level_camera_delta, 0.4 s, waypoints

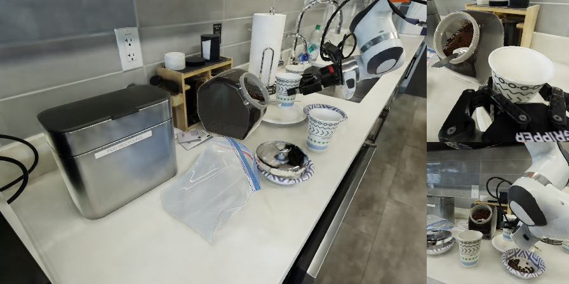R 263 292 806, -93 35 11, 12 3 99, 77. Camera 408, 0 54 84, 100 -1 0

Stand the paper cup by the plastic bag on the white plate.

R485547518504502501500
